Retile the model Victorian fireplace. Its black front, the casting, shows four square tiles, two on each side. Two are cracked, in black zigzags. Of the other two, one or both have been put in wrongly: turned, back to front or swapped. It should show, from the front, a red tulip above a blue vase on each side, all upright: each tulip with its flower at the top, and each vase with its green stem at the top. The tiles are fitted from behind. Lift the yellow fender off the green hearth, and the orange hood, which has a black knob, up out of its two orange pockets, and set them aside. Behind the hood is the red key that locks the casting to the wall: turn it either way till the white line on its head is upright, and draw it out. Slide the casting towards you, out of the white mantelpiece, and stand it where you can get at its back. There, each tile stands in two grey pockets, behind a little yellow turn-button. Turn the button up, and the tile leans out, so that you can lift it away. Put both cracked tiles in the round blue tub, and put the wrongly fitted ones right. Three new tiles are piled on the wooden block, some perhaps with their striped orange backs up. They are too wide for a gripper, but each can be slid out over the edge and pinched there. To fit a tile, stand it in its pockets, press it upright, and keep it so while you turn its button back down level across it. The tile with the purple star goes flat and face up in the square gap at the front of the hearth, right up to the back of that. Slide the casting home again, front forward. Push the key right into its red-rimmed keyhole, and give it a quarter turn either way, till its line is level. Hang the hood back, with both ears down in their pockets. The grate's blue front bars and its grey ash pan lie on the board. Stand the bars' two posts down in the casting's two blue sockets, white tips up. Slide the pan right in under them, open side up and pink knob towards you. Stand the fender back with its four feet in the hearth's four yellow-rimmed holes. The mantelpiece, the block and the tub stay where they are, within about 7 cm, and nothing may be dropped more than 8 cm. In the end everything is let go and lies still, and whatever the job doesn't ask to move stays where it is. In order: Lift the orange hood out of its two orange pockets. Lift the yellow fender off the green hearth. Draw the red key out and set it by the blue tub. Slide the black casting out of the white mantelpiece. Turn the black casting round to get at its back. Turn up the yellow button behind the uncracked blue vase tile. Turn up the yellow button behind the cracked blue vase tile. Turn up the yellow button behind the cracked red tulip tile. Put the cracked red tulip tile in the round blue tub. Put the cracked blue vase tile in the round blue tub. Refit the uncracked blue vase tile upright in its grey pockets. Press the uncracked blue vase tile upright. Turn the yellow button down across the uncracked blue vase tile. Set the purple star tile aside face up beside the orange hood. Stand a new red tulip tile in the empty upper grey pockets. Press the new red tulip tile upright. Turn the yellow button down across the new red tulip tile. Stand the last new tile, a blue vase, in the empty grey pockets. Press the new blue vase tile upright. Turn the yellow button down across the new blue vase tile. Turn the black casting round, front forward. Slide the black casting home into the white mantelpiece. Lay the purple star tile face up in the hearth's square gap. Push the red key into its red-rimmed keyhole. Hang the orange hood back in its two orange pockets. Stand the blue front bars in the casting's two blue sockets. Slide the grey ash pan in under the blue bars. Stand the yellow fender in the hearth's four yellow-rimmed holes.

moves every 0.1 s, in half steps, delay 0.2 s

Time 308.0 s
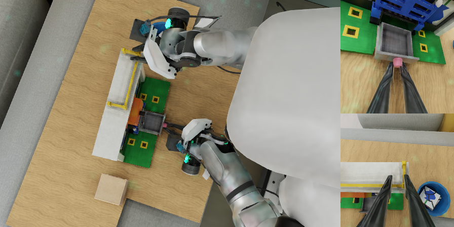C580 R484687316425565515523504597016e553685318 L499731286427552544523458588010e546694230

R496500506
R496500506502500499500
R495500504
R496500506
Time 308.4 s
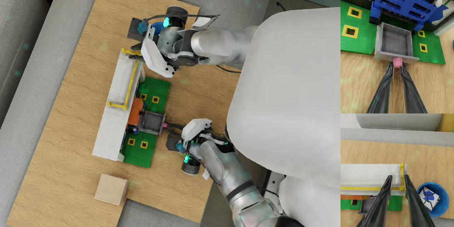C580 R484687317426565516524503597016e553685318 L499731287427552544523458588010e546694230

R496502506502502499500
R496500506
R495500504
hold
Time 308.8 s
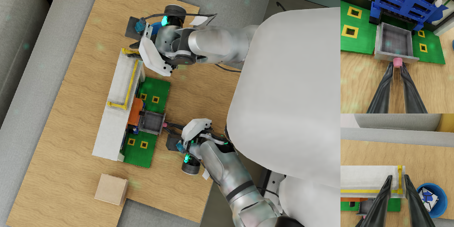C580 R483687318426566517524502597016e552685318 L499731287427552545523458588010e546694230

hold
hold
hold
R498508501 L496502502500498500491
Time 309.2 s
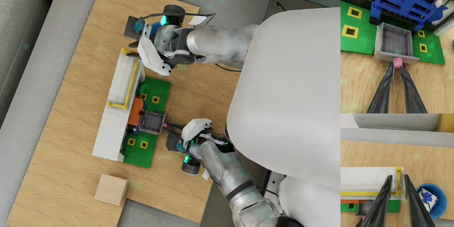C580 R482687319427566518525501597016e552684318 L499731287427552545523458588010e546694230

R496516502 L492502501501498497491
R496522500 L484500504
R496522500 L480500504
R500514500 L488500503
R502506499 L488500503
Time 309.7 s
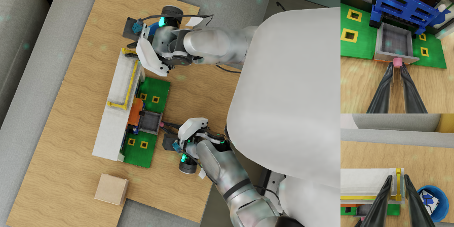C580 R481690319426565518525501597016e552685318 L497732287427552544522457588010e544693232

L486500504
L486500504
L488500503
L488500503
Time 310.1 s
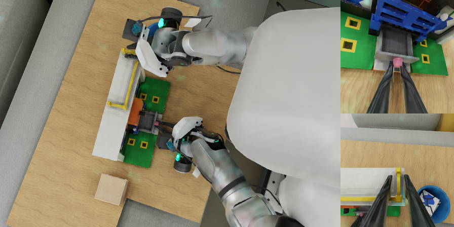C580 R481691319426565518525501597016e552685317 L494731288427552544522457588010e543693233

L489500505
L491500504
L490500502
L492502501
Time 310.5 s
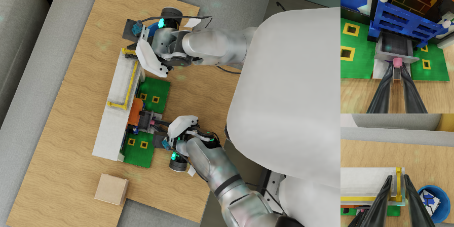C580 R481691319426565518525501597016e552685317 L492731288427552544522457588010e541693234

L493500503
L494500502e484498498
L494500502e483498496
L493500499
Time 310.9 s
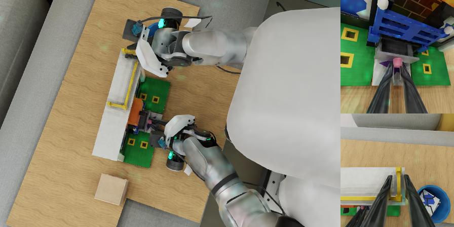C580 R481691319426565518525501597016e552685317 L490731289427552544522456587010e539692235

L494500500
L496502500
L496502500
L494502502
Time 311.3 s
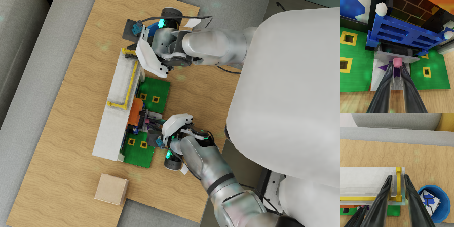C580 R481691319426565518525501597016e552685317 L489731289427552544522457587010e537692235

L494500502
L494500502
L494502500
L494500500
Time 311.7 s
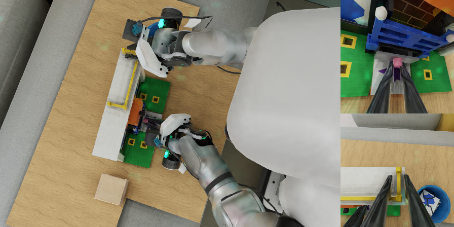C580 R481691319426565518525501597016e552685317 L488732290427552544522457588010e536692236

hold
hold
hold
hold
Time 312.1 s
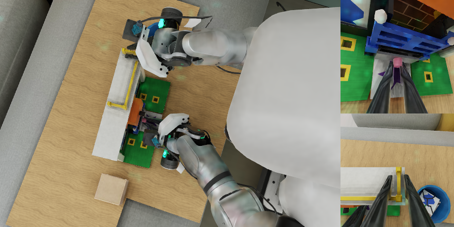C580 R481691319426565518525501597016e552685317 L487732290427552544522457587010e535691236

hold
R500500500502500499483 L500500500500500500514
R500500500502500499483 L500500500500500500508
R500500500500500500495
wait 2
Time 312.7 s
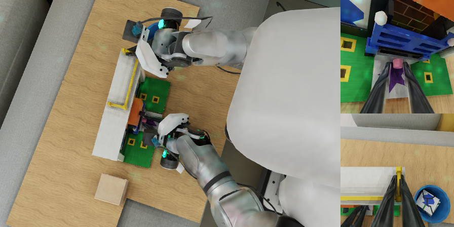C580 R481691319427565518524501597004e552685317 L487732290427552544522457587018e535691236

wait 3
R500488500 L508494494
R502478499 L517488489
R509478496494494502497 L520488485499502503500
R518488492490490502497 L517488484
R523498488489490500497 L513488479497504503500
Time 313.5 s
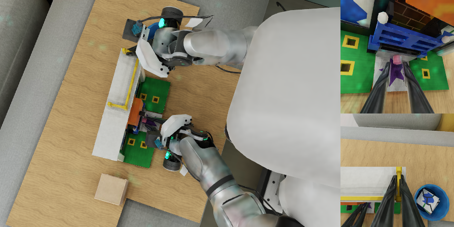C580 R482689318426566516523502597004e552685318 L489730288427552545522457587018e537692233

R525500487489488500497 L510488476496506506500
R525500487487488501497 L509488475497508508500
R523500488488490503497e524502520 L507488475497508508500
R523504488490490502497e525500522 L507490475496506506500
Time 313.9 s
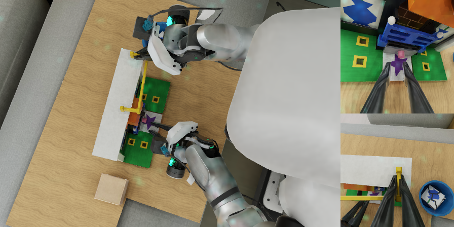C580 R486688315425566504515511598004e556686319 L491727284427550546527459587018e539693226

R523508488494490500497 L510490476498506505500
R519514488494494500497 L510488476498506505500e520500474
R514518487496496500497 L507488475497508508500e522500475
R511522489 L506488474497506508500
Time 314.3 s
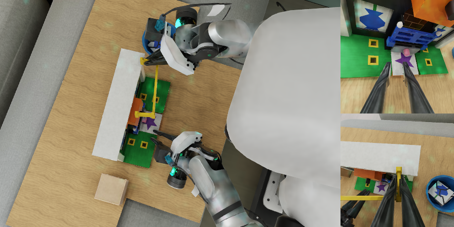C580 R491689312424565494507518598004e561687321 L493724279427547549533462586018e539693219

R509524490 L506490474496506506500
R507526491e515502505 L508488477498506505500
R503526492e513502505 L510488476499508507500
R502528495502502499497 L510488476497508508500e520496476
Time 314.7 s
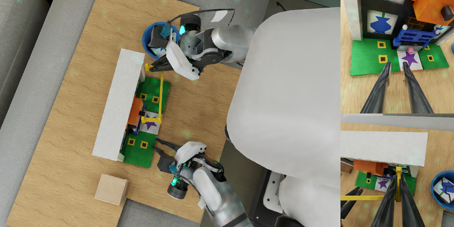C580 R493693310424564492506519598004e564689320 L494722274427544552539466585018e542693214

R501530493504504498497 L507488475497506508500e524496479
R501530493504504498497 L507488475498506505500
R500528494504504498497 L507488475496506506500
R498528496504504498497 L507488475497506508500
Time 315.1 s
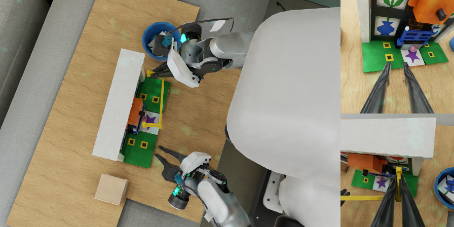C580 R494699309424565494507518598004e566690320 L496719269427541555546469584018e545692208

R498528496504504498497 L507488475497508508500
R500530494504504498497 L507486475497508508500
R500530494504506500497 L507486475499506507500e516488476
R498530496504506500497 L507486475499506507500e517488478
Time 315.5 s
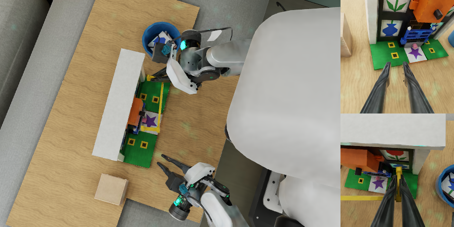C580 R493704308424565498510515598004e567691317 L497717264428539558552474582018e546689202

R498528496504504498497 L507490475496506506500
R498528494506504498497 L505488476497506508500
R500528494506504498497 L507486475497508508500
R500528494504504498497 L507486475497508508500
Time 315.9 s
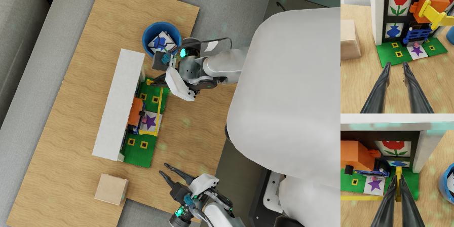C580 R493710307424565503514512598004e568691315 L499714259429536560557478579018e548686197

R498528496504504498497 L507486475499506507500
R498530496504504498497 L507488475499506507500
R500528494504504500497 L508488477496506506500
R500526494504504500497 L508488477496508506500
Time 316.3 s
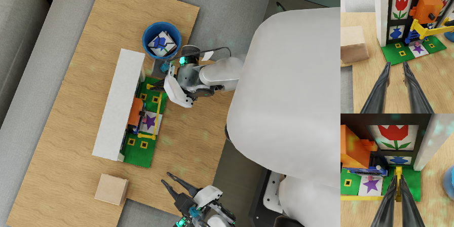C580 R492716306425565507517508598004e567692312 L500711254430533564562483577018e548682192

R498528496504504498497 L507486475499508507500
R498528496506506498497 L507486475499506507500
R498526494506506500497 L506488478496506506500
R498522494 L507490480498506505500
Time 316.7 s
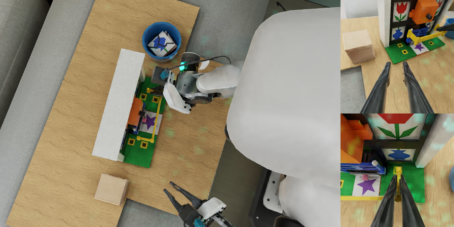C580 R492722305425566512520505598004e567692310 L501708249432531567566487574018e548677187

R498520496504502498497 L506490482498506505500
R497516497 L505492485498506505500
R495512498503502501497 L505490485500504504500
R493512499 L505492485499504503500
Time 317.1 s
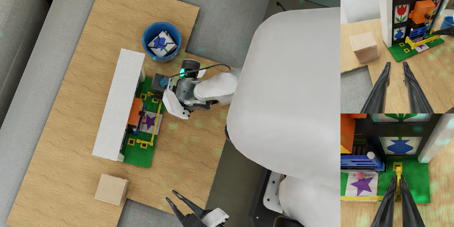C580 R492726304426566515523503597004e566692307 L502707246433530568569491571018e548673183

R493512499503502501497 L503492488499504503500
R494510500 L502494490499502503500
R492506501 L503494492499502503500
R490502502 L503494492500504504500
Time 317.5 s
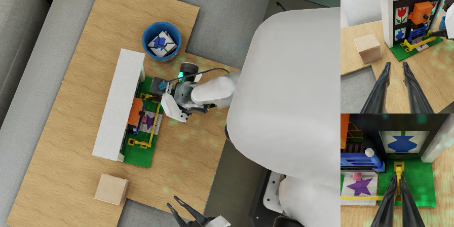C580 R491729304426565518524501597004e564692306 L503705242435528570572494569018e547670181

R488500503 L503494492
R490502502 L503496492499502503500
R490500502 L501496493
R493500503500502500497 L502496495499502503500
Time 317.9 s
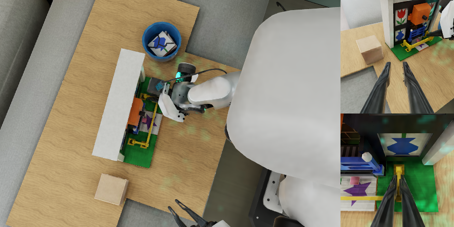C580 R490730304426565518524501597004e562692305 L504704241435527571573496568018e547667180

R493500503 L503496497
R496500502 L501496497
L500496496500502500500
L502496495499502503500
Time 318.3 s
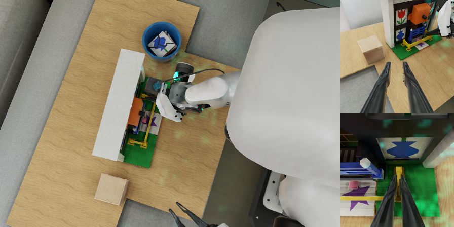C580 R489731304427565518525501597004e561691305 L504703240436527572574497567018e547666179

L502496495
L500496496501502502500
L500496496
Re496498510 L502498495498502501500
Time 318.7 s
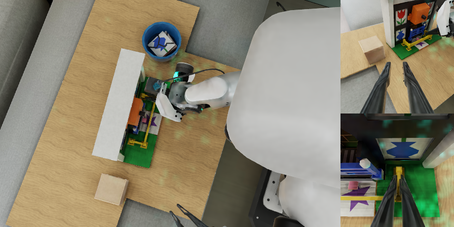C580 R488731304427565518525501597004e561691305 L505703239436526572575498566018e547665178

Re496498510 L502498495
L500496496
L500496496501502502500
L501496497
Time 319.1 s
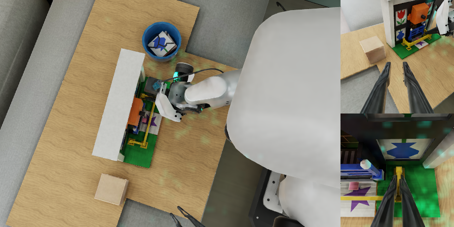C580 R488730304426565518525501597004e560691306 L505702238437526573575499566018e546663178

hold
hold
hold
R498502501
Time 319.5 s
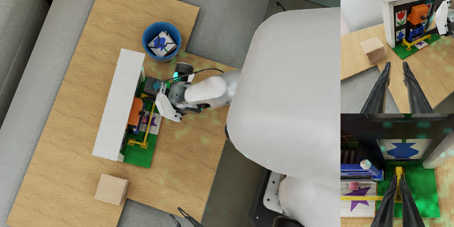C580 R488730304426565518525501597004e560691306 L505702237437526573576499565018e546662178

R498504501499500498497
R500506500
R499506498
R499506498
hold
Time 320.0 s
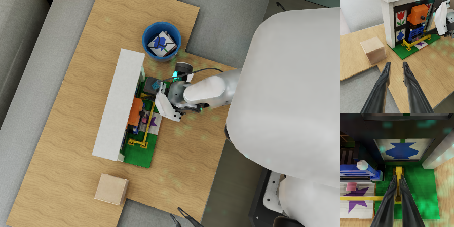C580 R488731305427566519525501597004e560691306 L505702237437526574576499565018e546662177

R502504499
R502506499
R501508497
R501506497
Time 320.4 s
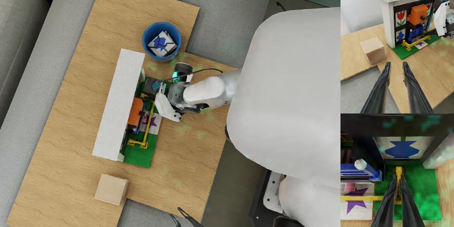C580 R488732305427565519525501597004e560691306 L505702237437526574576499565018e546662177

R499500498
hold
hold
R500500500499500498514
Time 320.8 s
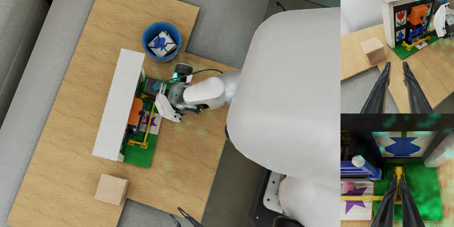C580 R488733304427566519525501597004e559691306 L505702237437526574576499565018e546662177

R500500500499500498514
R500500500500500500510
hold
hold
hold
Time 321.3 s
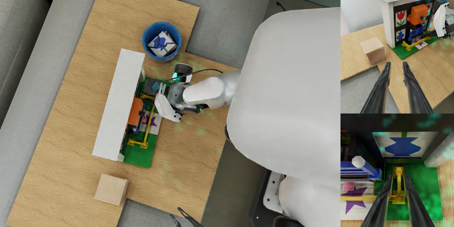C580 R488733304427566518525501597016e559691306 L505702237437526574576499565018e546662177

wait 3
R507494497
R516486496
R520486496
R520486496
R521488498
R522488500
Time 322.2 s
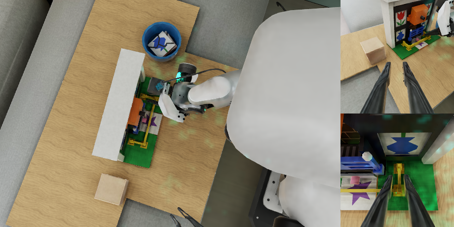C580 R491730304427566518525501597016e563692307 L505702237437526574576499565018e546662177

R519490503
R518494506
R516498506
R514498507e518504492
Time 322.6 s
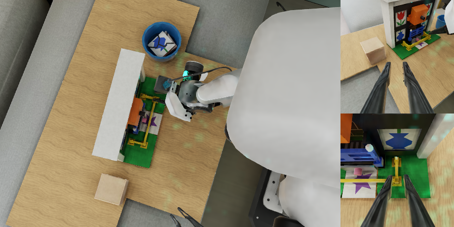C580 R494727304427566518525501597016e567692309 L505702237437526574576499565018e546662177

R512496508e518504490
R512498503
R510498504
R509498505
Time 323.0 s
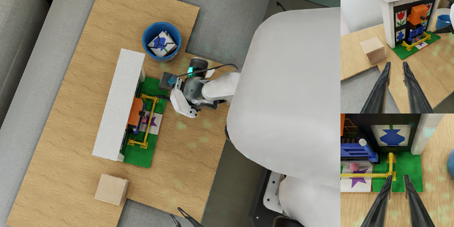C580 R497726305427566518525501597016e570693308 L505702237437526574576499565018e546662177

R509498505
R509498505
R509498505
R508498503e511502489
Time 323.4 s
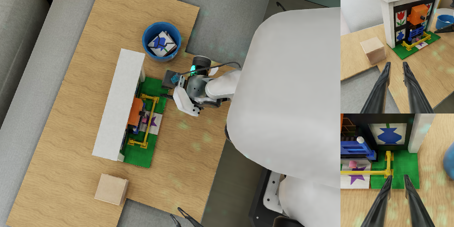C580 R498725306427566518525501597016e572693309 L505702237437526574576499565018e546662177

R507500501e510502487
R506500500
R505500502
R505500502
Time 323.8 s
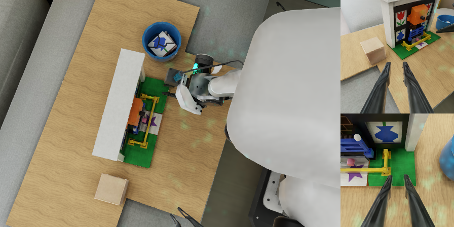C580 R500725307427566518525501597016e574693308 L505702237437526574576499565018e546662177

R505500502
R506498504
R508498503
R507500501
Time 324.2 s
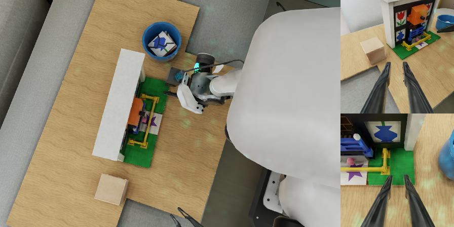C580 R500724308427566518525501597016e574693308 L505702237437526574576499565018e546662177

R505500502
R506500504
R505500502
R504500500
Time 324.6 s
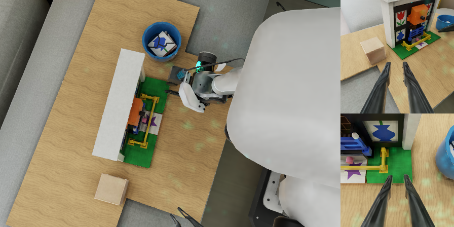C580 R501724308427566519525501597016e575693309 L505702237437526574576499565018e546662177

hold
hold
hold
hold
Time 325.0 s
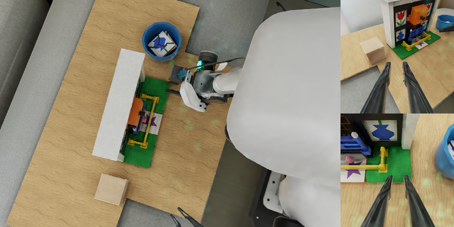C580 R502724308427566518525501597016e576693309 L505702237437526574576499565018e546662177

hold
hold
hold
hold
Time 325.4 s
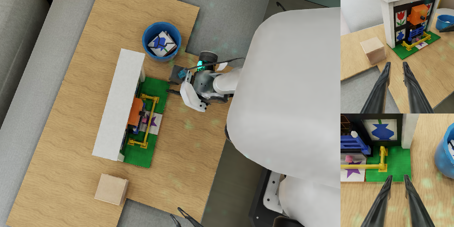C580 R502724308427566518525501597016e576693309 L505702237437526574576499565018e546662177

hold
hold
hold
hold
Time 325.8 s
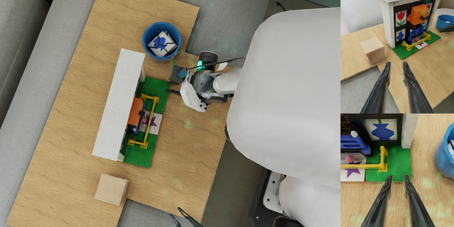C580 R502724308427566518525501597016e576693309 L505702237437526574576499565018e546662177

hold
